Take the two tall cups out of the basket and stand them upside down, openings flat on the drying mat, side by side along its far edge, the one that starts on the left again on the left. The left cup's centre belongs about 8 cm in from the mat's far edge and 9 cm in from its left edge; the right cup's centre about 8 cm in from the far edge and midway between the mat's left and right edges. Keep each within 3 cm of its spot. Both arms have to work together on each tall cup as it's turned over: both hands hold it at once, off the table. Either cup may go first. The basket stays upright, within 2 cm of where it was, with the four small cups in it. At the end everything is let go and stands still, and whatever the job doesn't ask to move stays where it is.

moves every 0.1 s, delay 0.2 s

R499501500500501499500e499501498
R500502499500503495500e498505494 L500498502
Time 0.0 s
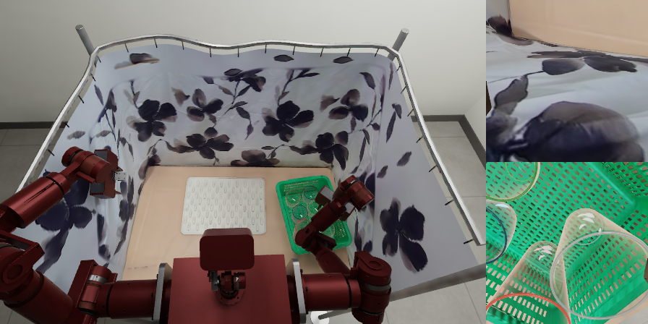C558 R593789368501600501576500435074e563773334 L393725369498596528505528404074e382629283

R497504498500504490500e495510487 L500498502
R493505498501506487500e492514480
R489505497503506485500e490516475
R484505497506505484500e489517471
R479505498508505484500e489517468
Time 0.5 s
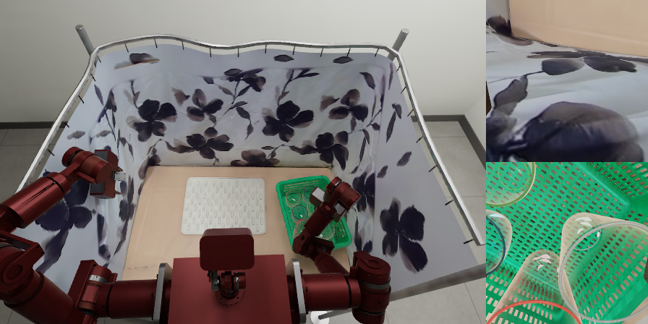C558 R589791367516599502571490430074e560777327 L393725369498596528505528404074e382629283

R475504498510504486500e490515468
R472503497511502489500e492513469
R472502496510501492500e493511472
R474502496510501494500e494508476
R480501496508501496500e496506481
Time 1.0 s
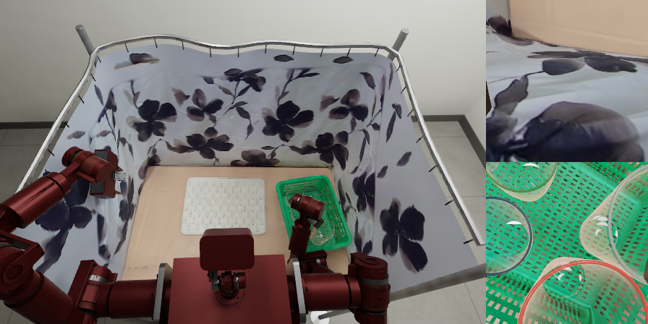C558 R575793365539590518562489423074e555784311 L393725369498596528505528404074e382629283

R489500497504500498500e498503489
Re501502496
R502500500
R503500500
R503500500
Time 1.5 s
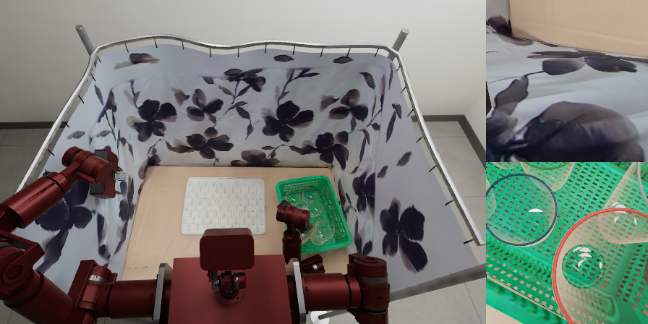C558 R567793364543586527562494422074e553787303 L393725369498596528505528404074e382629283

R504500500
R503500500
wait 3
R501506500500500500492
R501512500500500500492
R500513499500500500486e517508499
R500513499500500500487e520509502
R501513500500499499485
R500513499500499499487
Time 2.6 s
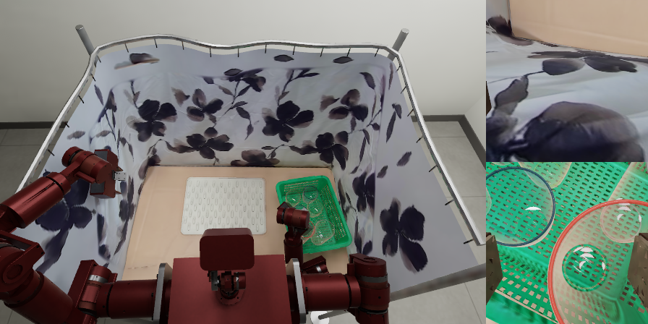C558 R567798363543586527561495421057e557789302 L393725369498596528505528404074e382629283

R500513499500500500485
R500513500500500500487e514505500
R500513500500500500484e517505503
R501513500499500500487
R500509500
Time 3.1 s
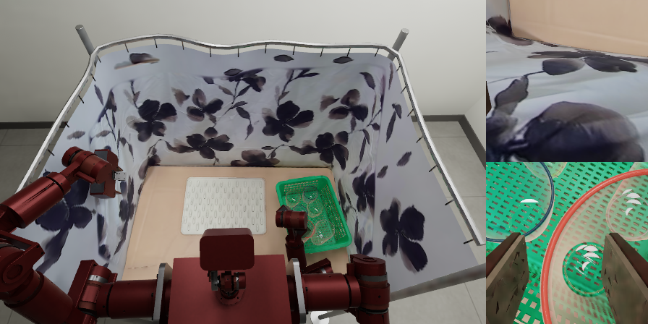C558 R567805363543586528561495421028e563792300 L393725369498596528505528404074e382629283

R500505500
R500503500500500500479e508502503
R500501500500500500480e507501504
R500500501500500500491
R500500500500500500491
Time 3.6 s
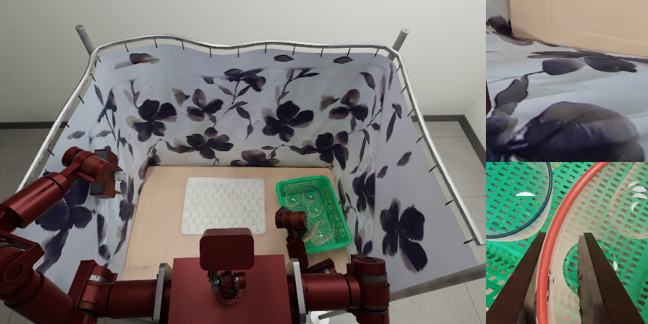C558 R567808363543586527561494421010e566793300 L393725369498596528505528404074e382629283

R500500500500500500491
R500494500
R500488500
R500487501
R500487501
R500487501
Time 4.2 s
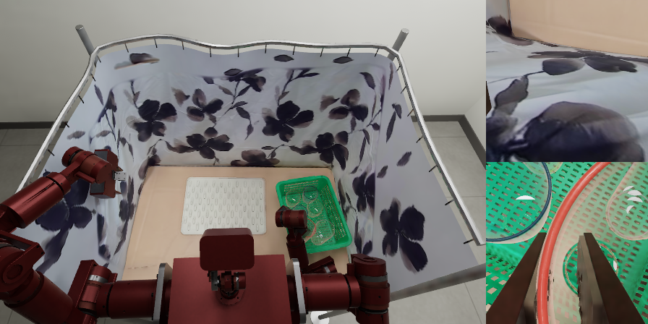C558 R567806363543586527561494421010e566792302 L393725369498596528505528404074e382629283

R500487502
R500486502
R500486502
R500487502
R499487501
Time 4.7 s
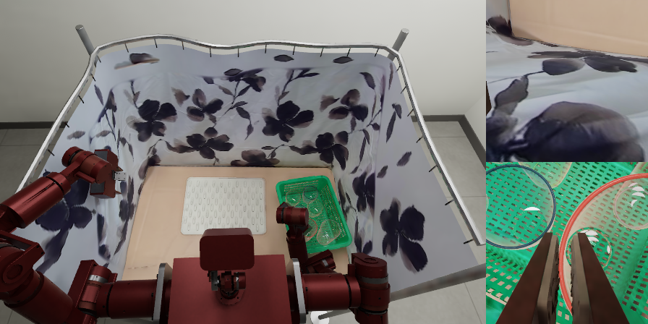C558 R567798364543586527561494421002e564790308 L393725369498596528505528404074e382629283

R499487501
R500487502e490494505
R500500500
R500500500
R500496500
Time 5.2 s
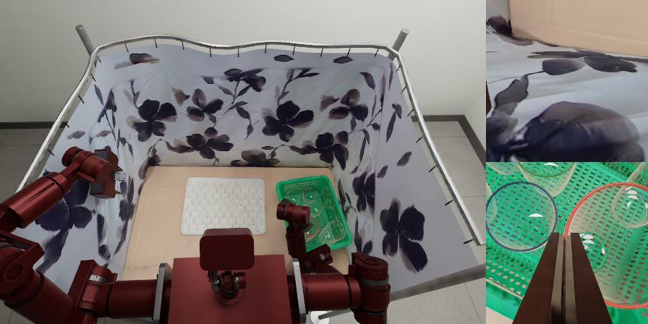C558 R567792365543586527561494421000e561787313 L393725369498596528505528404074e382629283

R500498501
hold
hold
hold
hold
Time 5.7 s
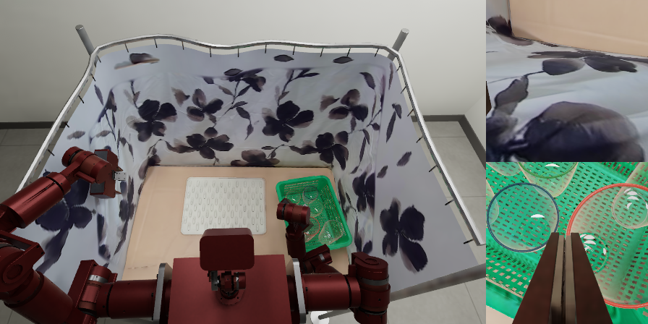C558 R567792365543586527561494421000e561787312 L393725369498596528505528404074e382629283

R505504500500500500532
R509508501500500500532
R509510501500500500511
R508511501
R507512501
R506512501
R504513500
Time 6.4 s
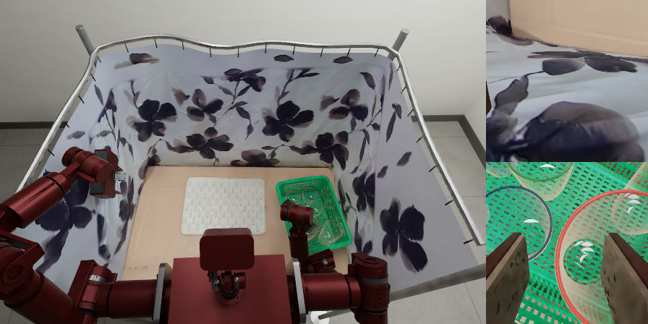C558 R571796366543586527561494421032e564789309 L393725369498596528505528404074e382629283

R503513500
R502513500
R502514500
R501514500500499499488
R500513500500499499488
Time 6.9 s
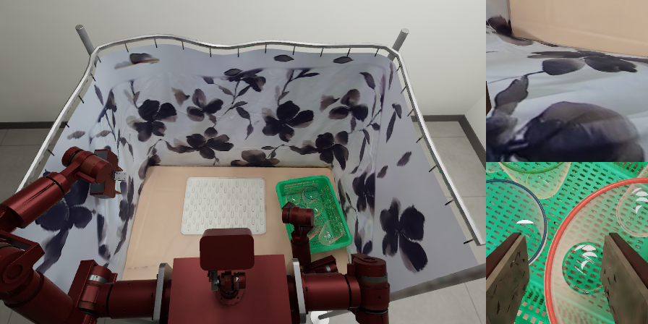C558 R573803366543586528561494421032e567792304 L393725369498596528505528404074e382629283

R500510500
R500506500e509502501
R500502500500501500479e508501504
R501500500500500500479
R500500500500500500491
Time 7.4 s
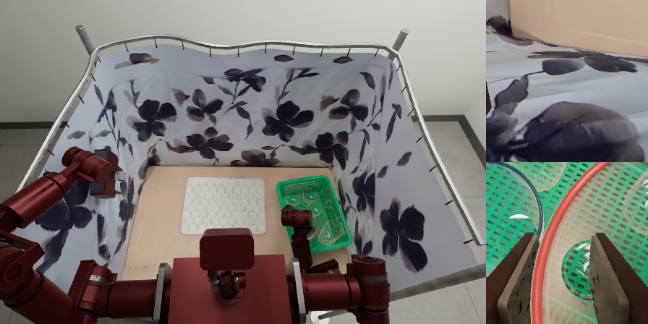C558 R573808366544586528562494422015e569793300 L393725369498596528505528404074e382629283

R500500500500500500490
R500500500500500500490
R500495500
R500489501
R500487501
R500486500
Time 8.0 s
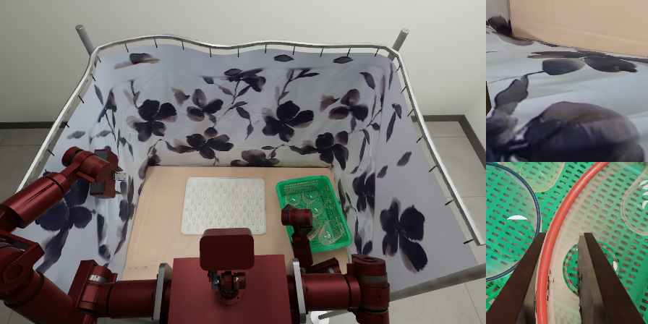C558 R573807366544586527562493421010e570793302 L393725369498596528505528404074e382629283

R500486500
R500487501
R500487501
R500487501
R500487501
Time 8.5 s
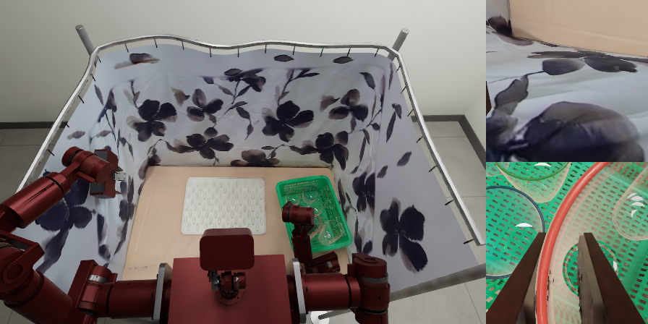C558 R573800366544586527562493422010e568791308 L393725369498596528505528404074e382629283

R499487501
R499486501e489494506
R500486501e487494504
R500487501
R500487501
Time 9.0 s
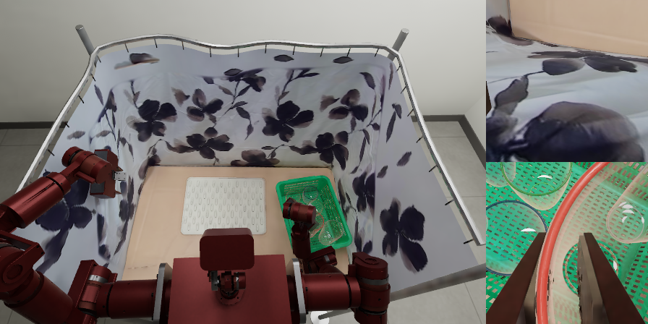C558 R573793366544586527562493422010e565788313 L393725369498596528505528404074e382629283

R500487501
R499487502e488493505
R500487504e485492504
R500488505
R499488506500501504491
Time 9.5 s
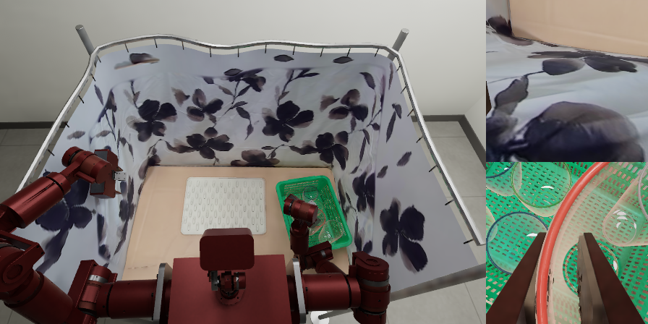C558 R573786367544586527562493422010e561784318 L393725369498596528505528404074e382629283

R499489507499501507491
R499490508499501511491e489485515
R499490508498502515491e488482516
R498491509498503516490
R498491510498502515490
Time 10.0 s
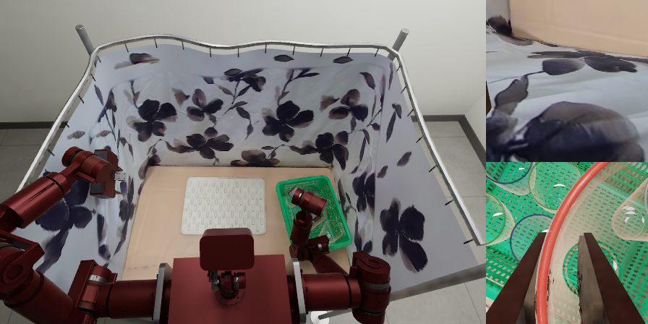C558 R573780371533591524561500420010e557778325 L393725369498596528505528404074e382629283

R498492510498502515490
R499492511498502516490
R499495506499501509490
R500498501
hold
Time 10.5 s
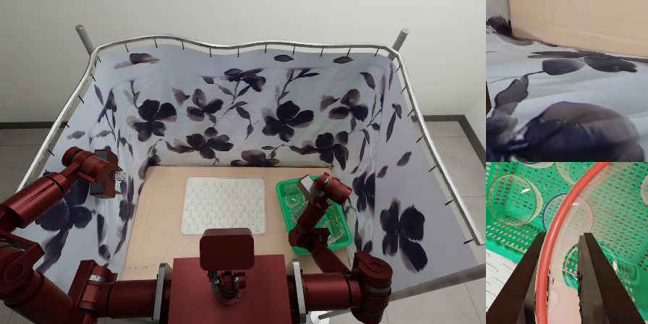C558 R572775376507598519556512418010e556769335 L393725369498596528505528404074e382629283

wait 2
R500501501e500500500
R499502504501500500490e500502498
R498502507503500500490e501503497
R498503510505499501490e501505495
R496504513507499502490e501507493
R493505516508499502490e501509491
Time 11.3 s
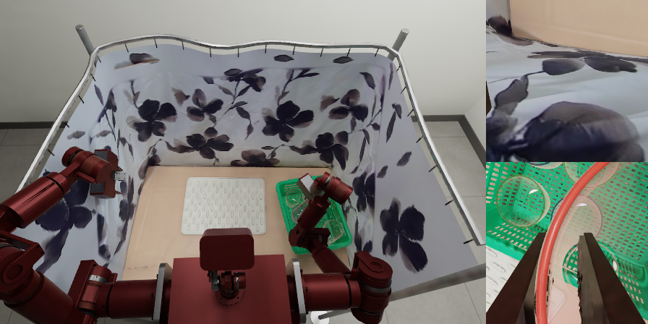C558 R571776378506597522556515418010e556769334 L393725369498596528505528404074e382629283

R490505518509499503490e502510490
R487504520510499505490e502510489
R483503521511499507490e502511488
R478501520512500509490e502512486
R474498519512500512490e503512485
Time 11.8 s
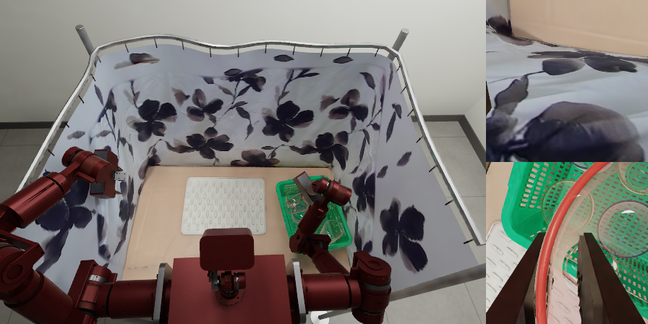C558 R565778388497592538555533423010e557774329 L393725369498596528505528404074e382629283

R470496518512499514490e503512484
R467493515512499516490e503512483
R464489511511500519490e503512482
R462485507510500521490e502511482
R462482504509499523490e503511481
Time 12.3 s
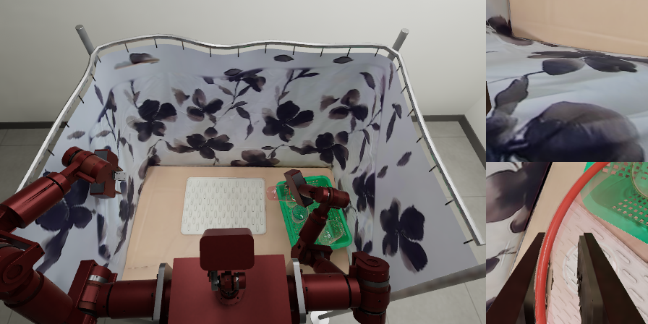C558 R548775396473578557540562433010e559780321 L393725369498596528505528404074e382629283

R462478499507499525490e503510482
R464474495505499526490e503509482
R467472491503499527490e503509482
R471470488502498528490e502508481
R475468486501498527490e502507482
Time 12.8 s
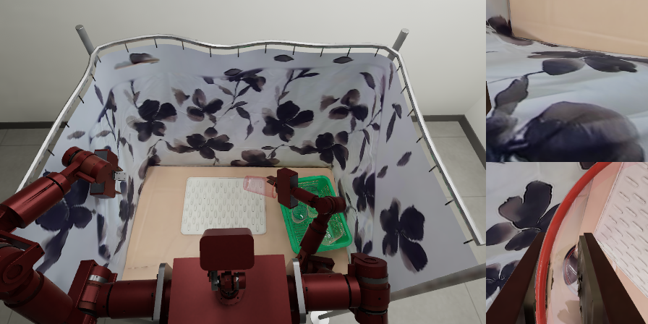C558 R528763395442550564505581441010e561786311 L393725369498596528505528404074e382629283

R480468485499498526490e502507483
R485468484498497525490e503506484
R489470484497497524490e502505485
R492472485497497522490e502505485
R495475486497497519490e502504487
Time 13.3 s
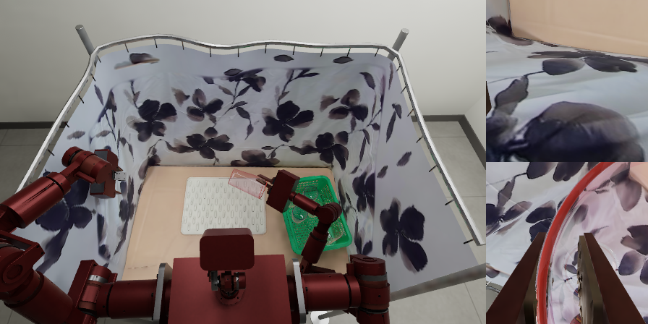C558 R517745387422517560468571438010e562790302 L393725369498596528505528404074e382629283

R498479488497498516490e501503489
R500483491497498513490e501502491
R501488494498498509490e501501495
R501494496499499505490e500501496
R500498499e500501497
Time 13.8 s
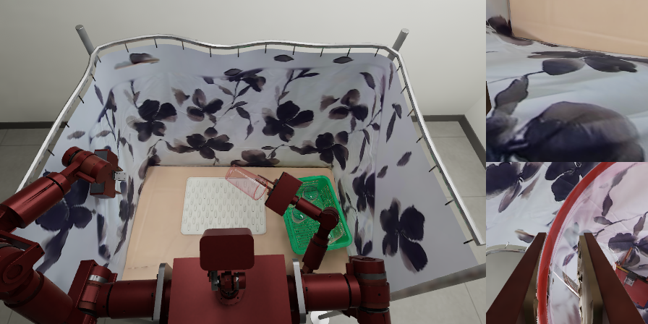C558 R516733380417497556451554431010e563791297 L393725369498596528505528404074e382629283

hold
hold
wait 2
L503501501499498499500e501500503
L513503503497494495500e504501511
L526505506494488490500e507502521
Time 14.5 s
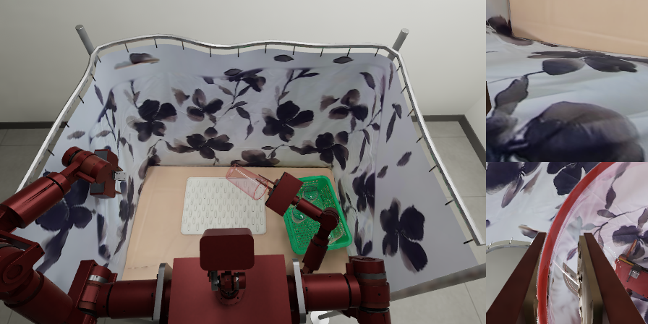C558 R516732380417495556450552431010e563792296 L393725369498596527506527404074e382629284

L540507509490483485500e511505532
L553509511486480482500e514508540
L565509511483477480500e517512546
L575508509479476478500e518516549
L582505508476477477500e519521551
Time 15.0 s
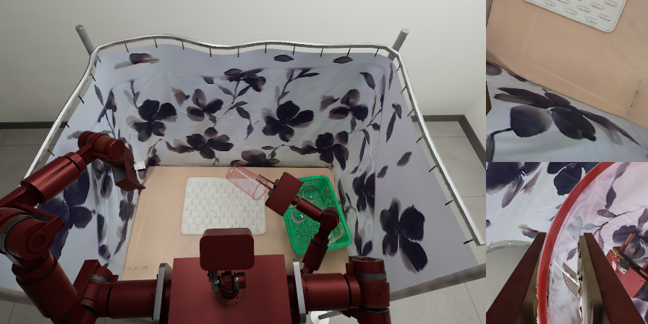C558 R516732380417495556450552431010e563792296 L414727375518597513540505408074e387632299

L584501506473478478500e520526549
L584496504471480478500e520529547
L580491501471484479500e518531542
L571486500472487481500e517532537
L559484500474490483500e515530531
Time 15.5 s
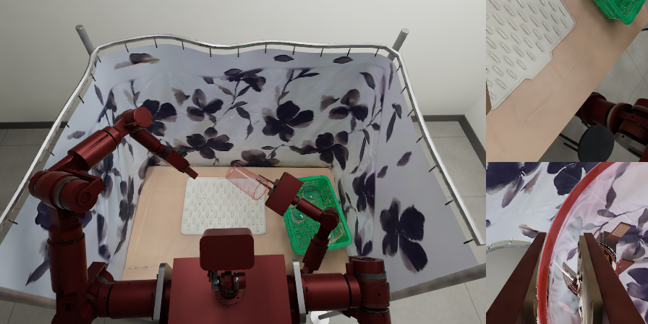C558 R516732380417494556450552431010e563792296 L459726380559580487562445445074e396645324

L546484500479493486500e512526524
L533488499484496490500e509520516
L518493500490498495500e506512510
L506498500497499498500e502504503
hold
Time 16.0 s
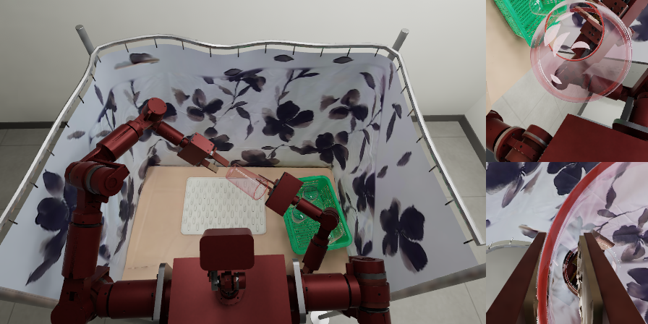C558 R516732380417494556450552431010e563792296 L485718381580552471549415482074e402658338

hold
hold
hold
L513507496e508502500
L535522488e521505501
L538525486500500501500e523506501
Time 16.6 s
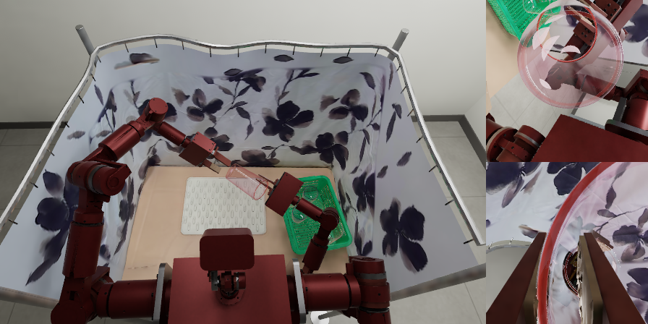C558 R516732380417494556450552431010e563792296 L487718381581551471548414483074e403659339

L518512492e511503500
L504502498
hold
hold
hold
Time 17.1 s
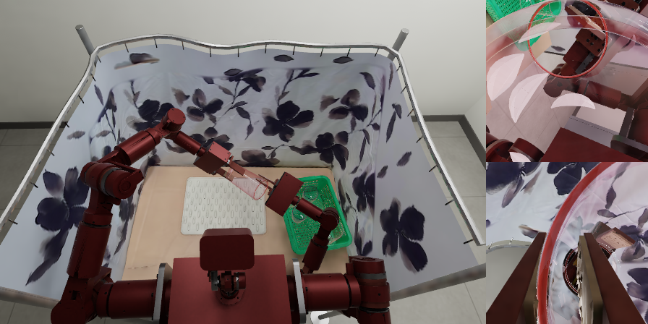C558 R516732380417494556450552431010e563792296 L498725377581551471548414483074e409660339

L500500500500500500481
L500500500500500500481
L500500500500500500487
L500500500500500500487
L500500500500500500487
hold
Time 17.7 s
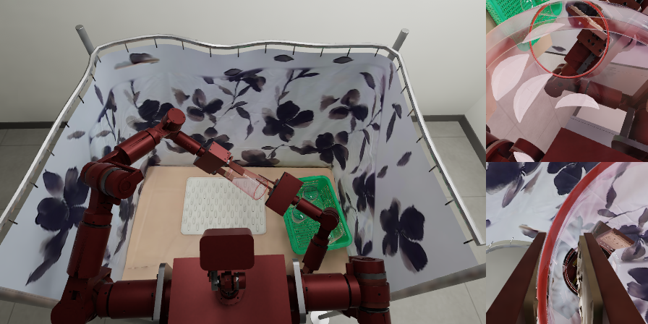C558 R516732380417494556450552431010e564792296 L498726377581552471549414483069e409660339

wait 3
R500500499500500500540
R501500499500500500540
R501500500500500500540e512504500
R500500500500500500524e511504500
R500501500500500500508
hold
hold
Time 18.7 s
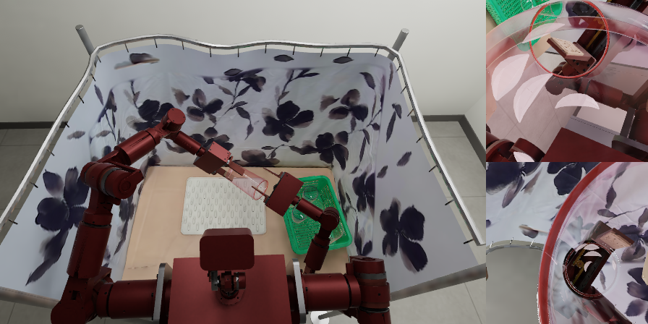C558 R516732380417494556450552431073e566792296 L498726377581552471549414483069e409660339

hold
hold
L487491506e493498500
L461475516e479495500
L456472517e476494499
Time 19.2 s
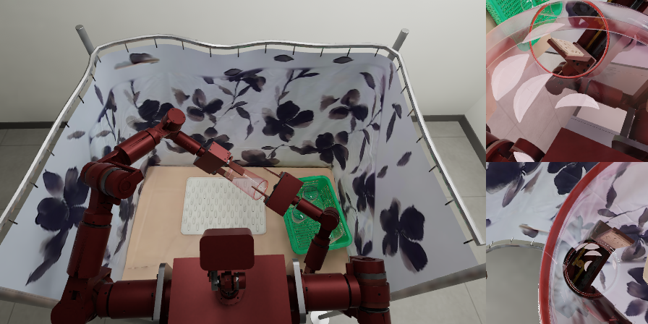C558 R516732380417494556450552431073e566792296 L497725377581551471549414483069e409660339

L479486508e488497499
L497497502
L500500500
hold
hold
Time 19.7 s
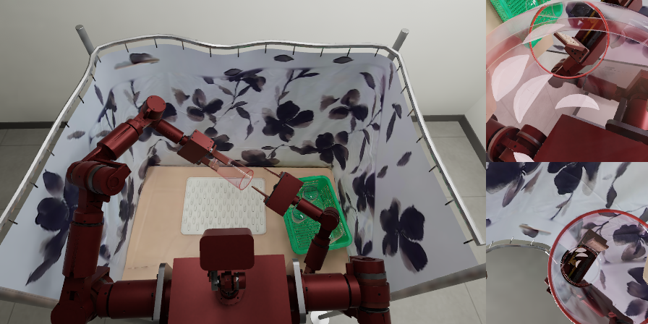C558 R516732380417494556450552431073e566792296 L484717382581552471549414483069e402659339

L499507500500500503490e502500500
L495526500501499510490e505499499
L488547499503499517490e509498497
L481560499506499523490e513497496
L473565501508499526490e515497495
L468562504510501526490e516498495
L467553505511502524490e516498495
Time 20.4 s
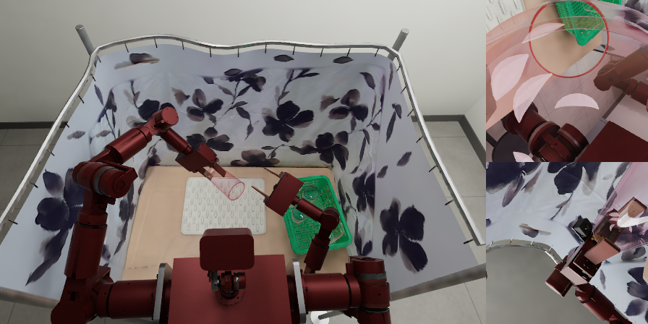C558 R516732380417494556450552431073e566792296 L478739382563574476572433481069e407658338

L469542506511503520490e514498495
L476529507509504515490e511499496
L486516504506503509490e507500498
L496505501503501503490e502499498
hold
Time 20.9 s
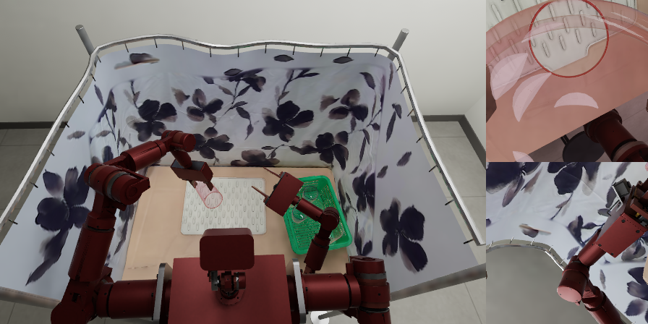C558 R516732380417494556450552431073e566792296 L462762384529595488590468469069e414658336

hold
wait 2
R496501501498499500500e499499503
R485505504494496501500e496497510
R470509508489493500500e493494518
R457513509483492499500e490490527
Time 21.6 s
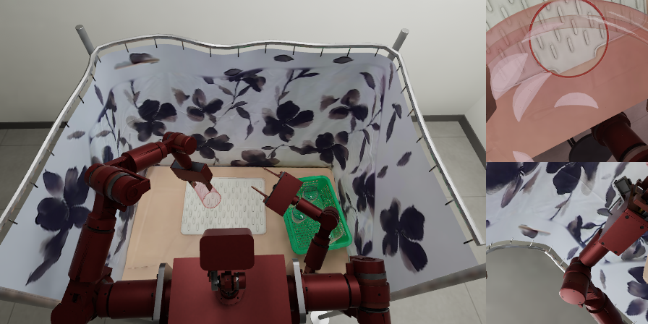C558 R514732380416495555451550429073e565792298 L462763384528596489590470468069e414657336

R448517508480491497500e488487531
R444521506479491493500e486483534
R444523503478492490500e485480536
R448526501478495488500e486479534
R456527500481499486500e487478531
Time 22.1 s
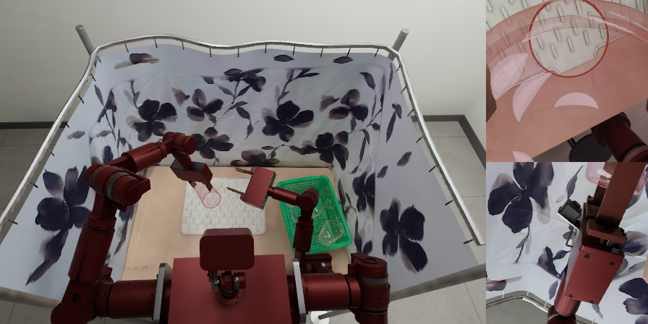C558 R488743383410520538466523409073e559785312 L462763384528596489590470468069e414657336

R467525500484501485500e489479527
R476522501488502486500e490480523
R485517502492503489500e493485516
R493509502496503494500e496491509
R497503500e498497503
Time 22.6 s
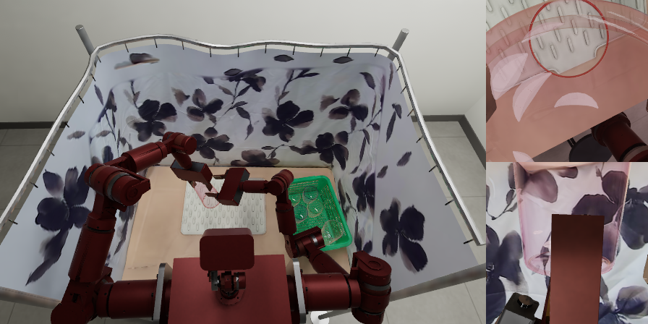C558 R469756382420553527469501405073e553775326 L462763384528596489590470468069e414657336

hold
hold
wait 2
R490504504e496497501
R472511511e489494500
R470513510501499499500e488493499
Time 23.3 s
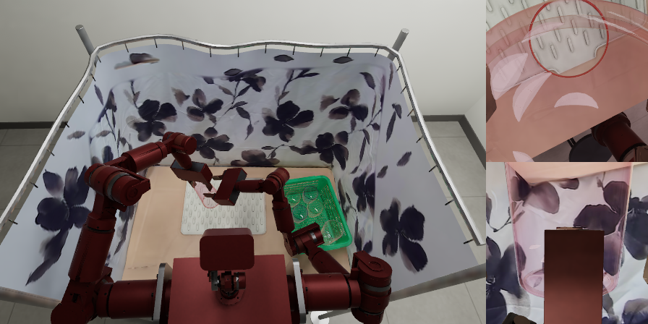C558 R467758383422557527467500406073e551773328 L462763384528596489590470468069e414657336

R485507504e494496500
R497501501
hold
hold
hold
